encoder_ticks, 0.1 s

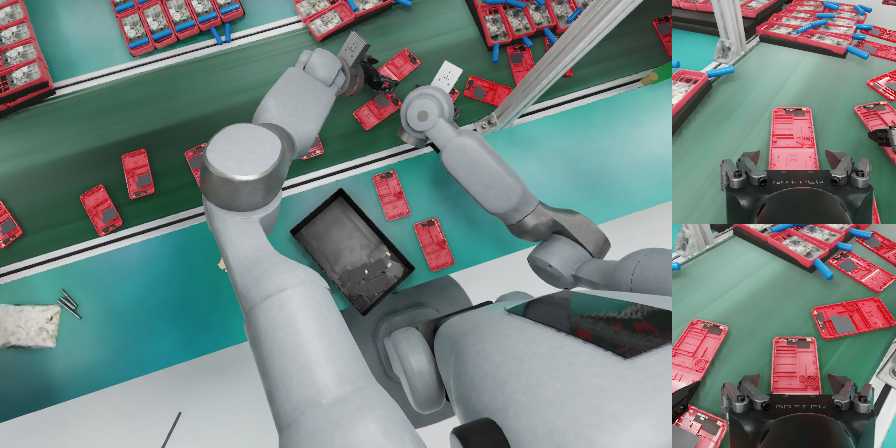R joints -49 91 2 80 57 -15 87, 549 -193 20, 41 -50 -77, -77 -63 0, 83. L joints -1 -77 82 -41 -75 3 28, 665 -96 25, 31 -70 -64, -91 -41 0, 81. Camera 179 201 805, 18 -6 -98, -30 -95 0
1494,3089,2075,2963,2699,1876,3038,83,2037,1168,2978,1586,1196,2087,2364,81

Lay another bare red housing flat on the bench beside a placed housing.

1505,3060,2043,2953,2733,1906,3040,82,2038,1168,2977,1586,1197,2087,2364,82
